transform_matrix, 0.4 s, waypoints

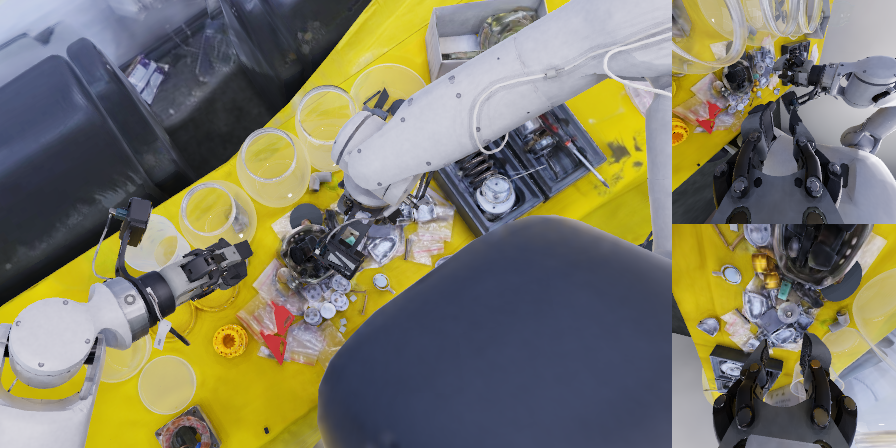R 322 -103 86, -5 5 -100, 93 37 -3, 43. L 345 91 232, 1 -84 -54, 0 -54 84, 17. Camera 198 37 979, 15 -10 -98, -55 -84 0
right matrix: -0.366 0.929 -0.049 0.322 0.929 0.368 0.047 -0.103 0.062 -0.028 -0.998 0.086; gripper: 0.043
left matrix: 1.000 0.003 0.005 0.345 0.006 -0.541 -0.841 0.091 0.001 0.841 -0.541 0.232; gripper: 0.017

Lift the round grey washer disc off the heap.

right matrix: -0.368 0.929 -0.047 0.321 0.928 0.370 0.045 -0.093 0.060 -0.027 -0.998 0.081; gripper: 0.044
left matrix: 1.000 0.001 0.005 0.345 0.004 -0.541 -0.841 0.091 0.002 0.841 -0.541 0.232; gripper: 0.016
